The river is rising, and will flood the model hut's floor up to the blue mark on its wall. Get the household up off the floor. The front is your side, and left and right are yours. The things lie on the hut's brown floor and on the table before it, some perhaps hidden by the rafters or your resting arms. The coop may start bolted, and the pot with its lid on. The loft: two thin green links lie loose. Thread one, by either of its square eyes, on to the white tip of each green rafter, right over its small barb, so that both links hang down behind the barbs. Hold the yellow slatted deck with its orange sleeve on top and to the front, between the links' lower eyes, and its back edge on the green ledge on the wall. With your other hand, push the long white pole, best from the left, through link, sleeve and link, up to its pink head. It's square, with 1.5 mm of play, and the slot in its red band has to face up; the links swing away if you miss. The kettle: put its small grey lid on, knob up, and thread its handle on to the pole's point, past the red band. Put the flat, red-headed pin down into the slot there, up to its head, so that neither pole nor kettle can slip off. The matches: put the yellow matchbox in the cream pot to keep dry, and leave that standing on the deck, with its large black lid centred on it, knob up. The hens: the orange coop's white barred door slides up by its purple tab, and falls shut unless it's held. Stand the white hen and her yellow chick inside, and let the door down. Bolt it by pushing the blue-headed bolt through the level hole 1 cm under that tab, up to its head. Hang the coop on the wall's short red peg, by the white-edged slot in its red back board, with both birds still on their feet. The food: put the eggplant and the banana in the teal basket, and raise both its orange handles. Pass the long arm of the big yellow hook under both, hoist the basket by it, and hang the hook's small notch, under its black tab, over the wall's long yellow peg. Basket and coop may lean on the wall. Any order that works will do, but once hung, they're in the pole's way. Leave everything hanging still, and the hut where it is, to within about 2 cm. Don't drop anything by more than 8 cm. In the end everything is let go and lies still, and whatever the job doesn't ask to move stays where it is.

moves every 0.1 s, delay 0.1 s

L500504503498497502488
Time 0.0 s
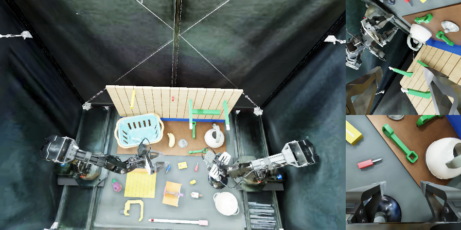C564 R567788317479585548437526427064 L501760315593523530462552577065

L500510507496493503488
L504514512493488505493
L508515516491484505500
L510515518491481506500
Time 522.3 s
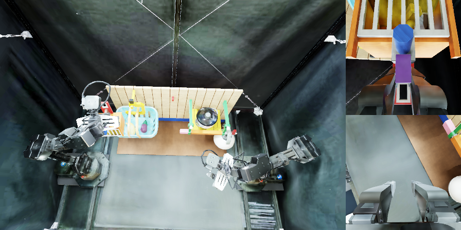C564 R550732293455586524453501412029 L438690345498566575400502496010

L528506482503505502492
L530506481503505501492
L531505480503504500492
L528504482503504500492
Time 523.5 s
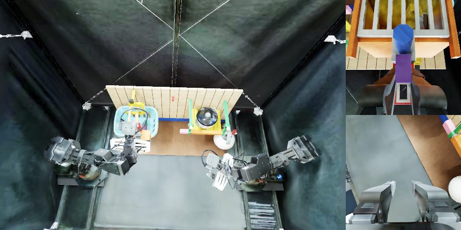C564 R550732293455586524453501412029 L469700328505561579400500507010

L529513496
L528514499500499500492
L530515501
L527513502
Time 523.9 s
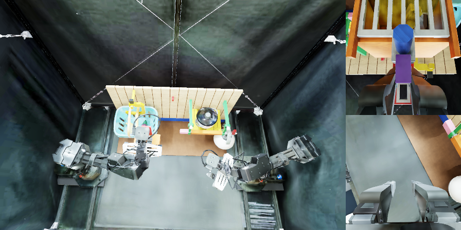C564 R550732293455586524453501412029 L481706326506561579400499508010

L528514506500498499492
L529514511
L525512512
L524511516500498499492
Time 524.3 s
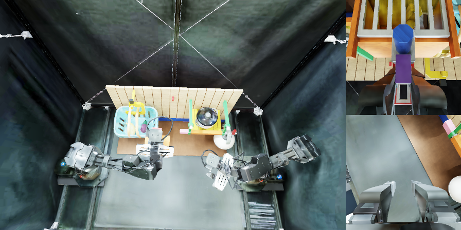C564 R550732293455586524453501412029 L490712327504561579400499506010

L526513519500497499492
L522510519
L520510523
L521509526500498499492
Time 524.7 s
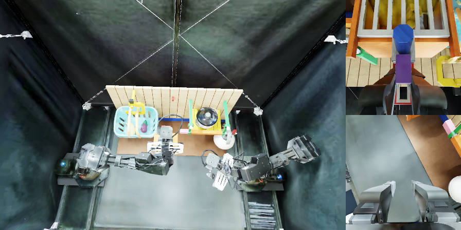C564 R550732293455586524453501412029 L501719332502561579400499503010

L517506524
L510502530
L506499536
L502497530
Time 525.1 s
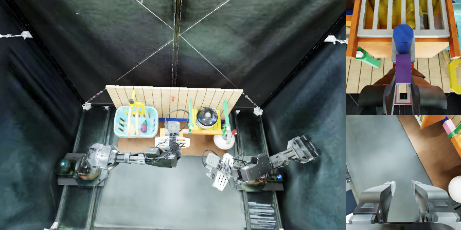C564 R550732293455586524453501412029 L507724339501561579400499502010

L499496533
L498494536
L498493528
L497494532
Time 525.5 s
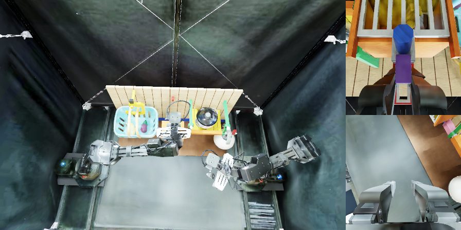C564 R550732293455586524453501412029 L509725352501562579400500501010

L498495535
L497493527
L496493531
L497492535
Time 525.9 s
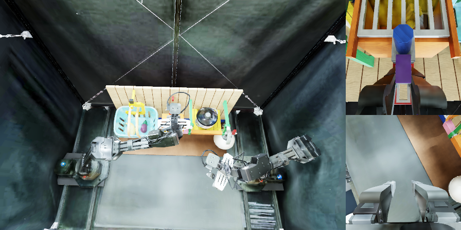C564 R550732293455586524453501412029 L509726362500562579400499501010

L498492528
L496499521
L497507513
L497511508
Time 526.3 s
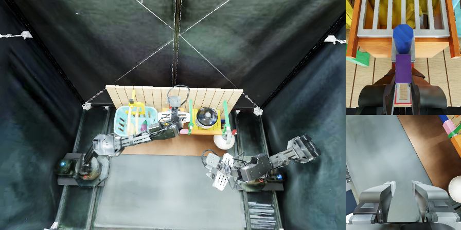C564 R550732293455586524453501412029 L510728371500562579400499501010

L496509505
L494500504
L492495504
L492493504
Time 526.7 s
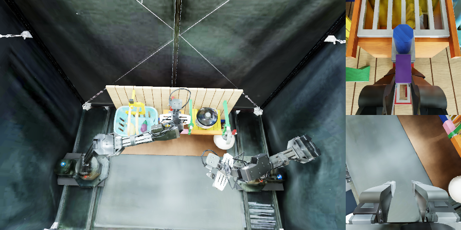C564 R550732293455586524453501412029 L511736372500562578400497502010

L492492504
L493492505
L493489504
L493486506502499498492
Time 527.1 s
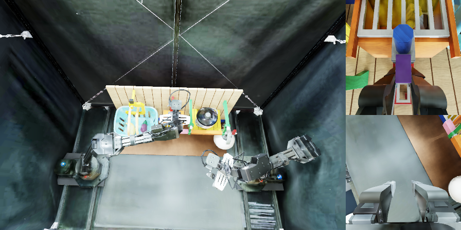C564 R550732293455586524453501412029 L510739373500562578400497502010

L493485508502500498492
L492485510502499498492
L493485508
L494485505
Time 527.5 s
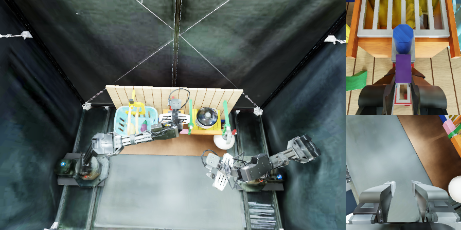C564 R550732293455586524453501412029 L510739375500562578400498501010

L495485503
L495485502
L495485502
L495485503
L495487501
L496488501
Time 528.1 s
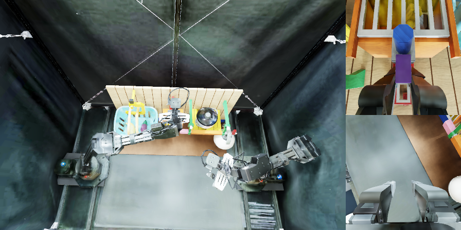C564 R550732293455586524453501412029 L510738375500561579400498501010

L498492501
L499498500
L499498500
hold
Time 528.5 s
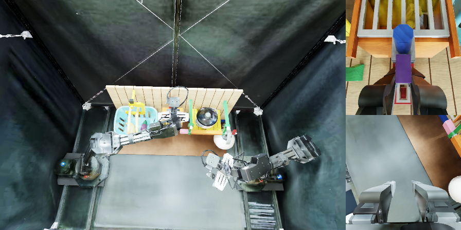C564 R550732293455586524453501412029 L509736376500561579400499501010

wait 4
L500501502
L500501504
L500501505
L500501506
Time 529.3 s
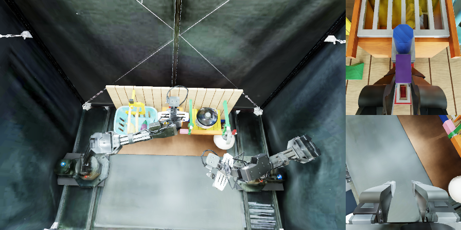C564 R550732293455586524453501412029 L509735376500561579400500501010

L501501505
L502501505
L502501506
L502502506
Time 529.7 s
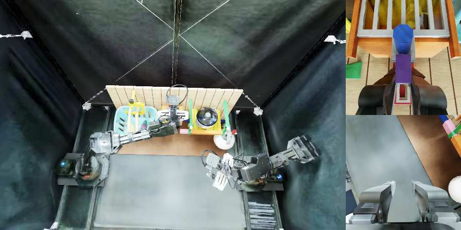C564 R550732293455586524453501412029 L508735378501561580400500501010

L502504505
L502505503
L502505502
L502505502
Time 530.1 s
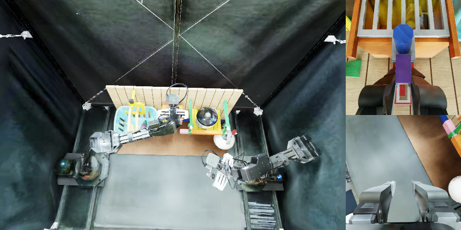C564 R550732293455586524453501412029 L508734379501561580400500501010

L502505502
L502505501
L501504500
L502503499
L501502499
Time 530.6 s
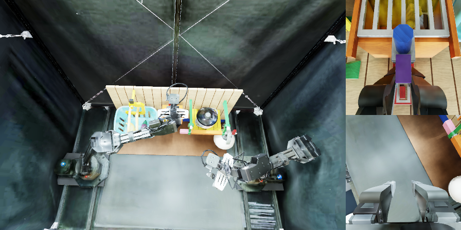C564 R550732293455586524453501412029 L509735379500561579400500501010

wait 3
L500500503
L501500506
L500500510
L500501511
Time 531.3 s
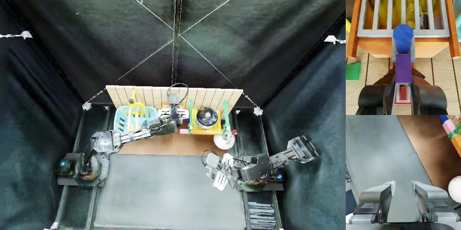C564 R550732293455586524453501412029 L509736380500561579400499501010

L500500508
L500503504
L501505503
L501507502
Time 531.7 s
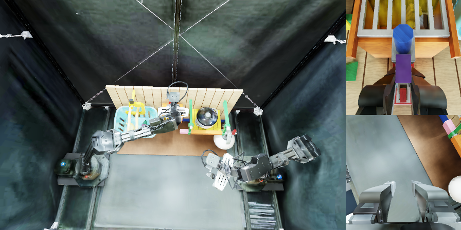C564 R550732293455586524453501412029 L509736382500561579400499501010

L499510502
L498508502
L498504502
L498503502
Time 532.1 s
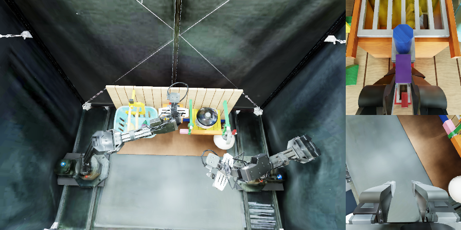C564 R550732293455586524453501412029 L509738383501561580400499502010

L498503501
L498503501
L498503501
L499503501
L498503501
L498503501
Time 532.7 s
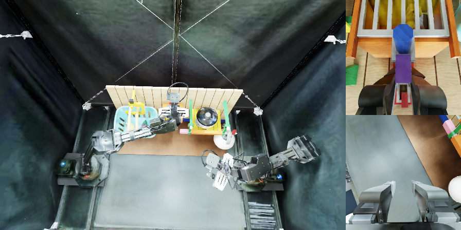C564 R550732293455586524453501412029 L509738383501560580400500502010

L499503501
L498502501
L499502501
L499502501
L499502501
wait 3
L499502501
hold
hold
L499501500500500500522
L499501500500500500522
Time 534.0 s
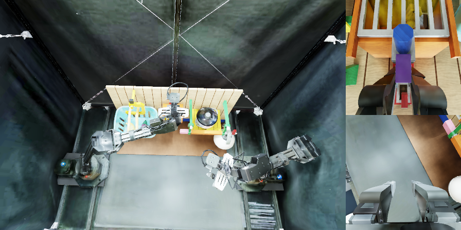C564 R550732293455586524453501412029 L509738383501561579400500502012

L501499500500501500516
L504496497
L505495496
L504494497
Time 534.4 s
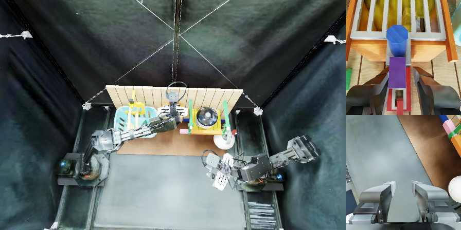C564 R550732293455586524453501412029 L508740384499562578400499500030

L503495497
L503488491
L502482485
L500477481
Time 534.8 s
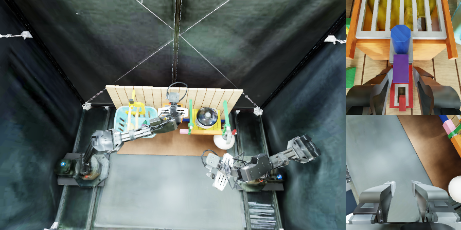C564 R550732293455586524453501412029 L509738382500562579400499501030

L499475481
L498473481
L497472482
L495476474499504500500
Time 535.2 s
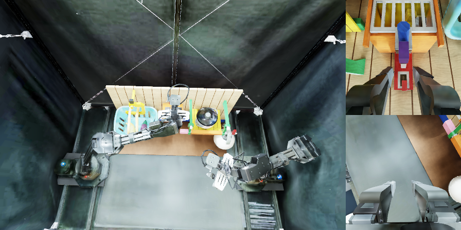C564 R550732293455586524453501412029 L509731375500561579400498502030

L492481466498508503500
L491484463497510504500
L488491462496511505500
L484495462495513505500
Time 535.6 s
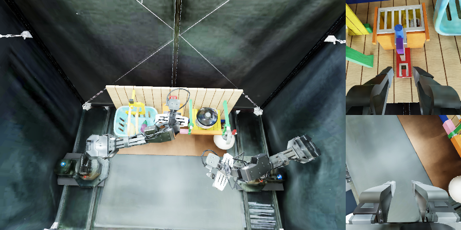C564 R550732293455586524453501412029 L507725364506563577401495511030

L483496466496512505500
L481498466496513504500
L480501465495513505500
L480501466495513504500
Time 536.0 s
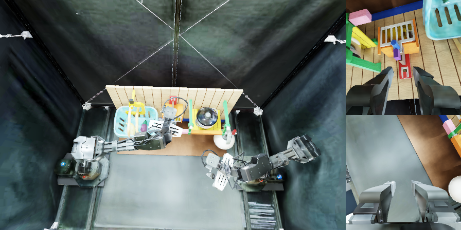C564 R550732293455586524453501412029 L501724352514567573404490527030

L479503466495513504500
L478505465496514503500
L478506467496513503500
L478507467495514503500
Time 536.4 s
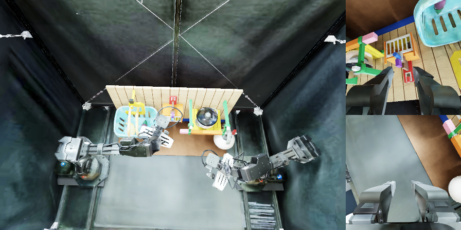C564 R550732293455586524453501412029 L494723340522571567410489542030

L478509465495514504500
L479509468495513504500
L479511467495514503500
L479512465495515503500
